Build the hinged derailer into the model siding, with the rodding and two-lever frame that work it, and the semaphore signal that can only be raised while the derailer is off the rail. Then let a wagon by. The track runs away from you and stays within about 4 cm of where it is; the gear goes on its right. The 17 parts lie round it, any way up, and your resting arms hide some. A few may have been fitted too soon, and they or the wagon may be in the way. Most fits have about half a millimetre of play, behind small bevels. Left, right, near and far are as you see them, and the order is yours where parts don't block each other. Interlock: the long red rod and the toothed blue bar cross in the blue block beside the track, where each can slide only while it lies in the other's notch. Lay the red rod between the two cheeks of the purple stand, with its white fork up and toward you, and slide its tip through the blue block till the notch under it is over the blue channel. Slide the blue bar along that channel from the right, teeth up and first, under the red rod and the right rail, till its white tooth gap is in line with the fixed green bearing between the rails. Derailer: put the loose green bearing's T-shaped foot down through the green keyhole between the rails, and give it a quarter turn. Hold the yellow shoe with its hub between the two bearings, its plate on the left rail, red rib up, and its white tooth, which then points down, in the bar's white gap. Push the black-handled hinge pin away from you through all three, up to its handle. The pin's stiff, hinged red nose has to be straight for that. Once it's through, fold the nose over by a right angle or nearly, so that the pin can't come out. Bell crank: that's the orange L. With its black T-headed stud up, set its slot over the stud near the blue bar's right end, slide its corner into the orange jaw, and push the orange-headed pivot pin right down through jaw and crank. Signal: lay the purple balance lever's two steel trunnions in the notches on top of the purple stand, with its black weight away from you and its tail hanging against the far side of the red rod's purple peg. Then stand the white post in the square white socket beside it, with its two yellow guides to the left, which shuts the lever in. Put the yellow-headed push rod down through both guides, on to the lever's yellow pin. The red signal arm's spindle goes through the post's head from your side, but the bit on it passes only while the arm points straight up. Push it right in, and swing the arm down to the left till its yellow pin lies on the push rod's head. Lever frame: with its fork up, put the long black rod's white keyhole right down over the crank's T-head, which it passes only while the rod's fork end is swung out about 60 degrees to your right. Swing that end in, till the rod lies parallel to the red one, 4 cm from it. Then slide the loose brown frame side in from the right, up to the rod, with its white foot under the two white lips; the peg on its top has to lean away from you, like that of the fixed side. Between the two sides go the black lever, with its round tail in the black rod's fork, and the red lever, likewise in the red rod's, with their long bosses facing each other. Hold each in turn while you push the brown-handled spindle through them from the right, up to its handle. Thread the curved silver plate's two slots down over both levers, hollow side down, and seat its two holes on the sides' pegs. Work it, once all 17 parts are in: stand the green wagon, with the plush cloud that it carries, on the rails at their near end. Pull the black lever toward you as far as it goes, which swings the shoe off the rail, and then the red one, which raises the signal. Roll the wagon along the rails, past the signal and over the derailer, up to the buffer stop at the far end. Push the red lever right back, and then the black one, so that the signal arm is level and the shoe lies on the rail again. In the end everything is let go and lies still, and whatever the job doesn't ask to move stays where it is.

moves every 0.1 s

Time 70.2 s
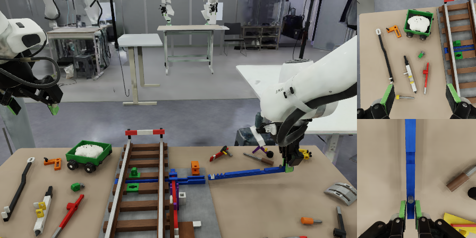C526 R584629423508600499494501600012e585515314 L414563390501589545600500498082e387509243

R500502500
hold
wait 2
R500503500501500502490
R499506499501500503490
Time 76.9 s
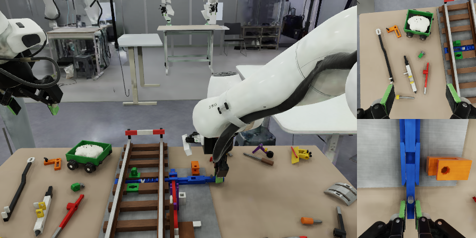C526 R528636420500600500494500600012e571521319 L414563390501589545600500498082e387509243

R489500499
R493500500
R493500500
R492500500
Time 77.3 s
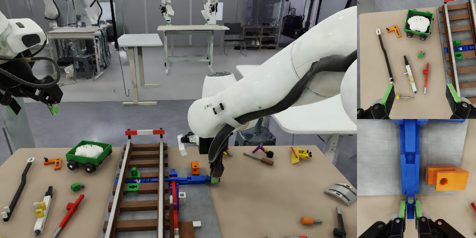C526 R525636420500600500494500600012e570521320 L414563390501589545600500498082e387509243

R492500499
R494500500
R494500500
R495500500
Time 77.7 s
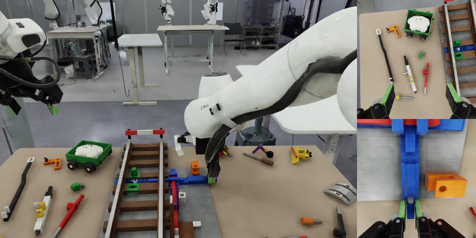C526 R522636420500600500494500600012e569522320 L414563390501589545600500498082e387509243

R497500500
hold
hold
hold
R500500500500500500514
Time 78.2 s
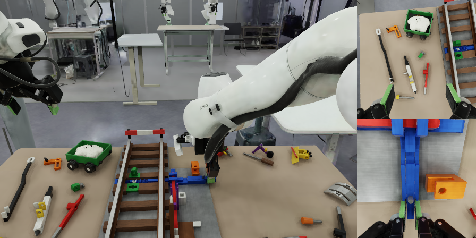C526 R522636420500600500494500600012e569522320 L414563390501589545600500498082e387509243

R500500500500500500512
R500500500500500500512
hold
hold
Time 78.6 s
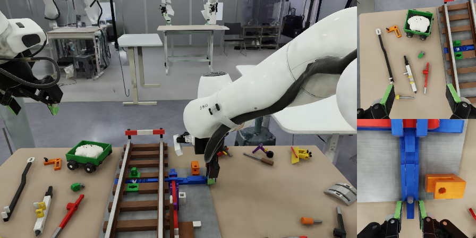C526 R522636420500600500495500600024e569522320 L414563390501589545600500498082e387509243

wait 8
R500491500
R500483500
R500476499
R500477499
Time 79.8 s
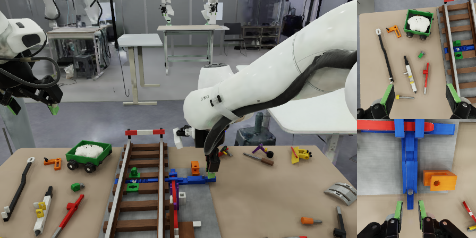C526 R522629420500600500494500600024e570520318 L414563390501589545600500498082e387509243

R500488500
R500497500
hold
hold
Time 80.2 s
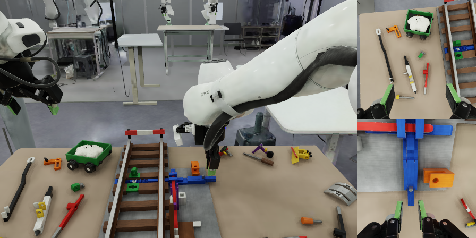C526 R522627419500600500494500600024e570520318 L414563390501589545600500498082e387509243

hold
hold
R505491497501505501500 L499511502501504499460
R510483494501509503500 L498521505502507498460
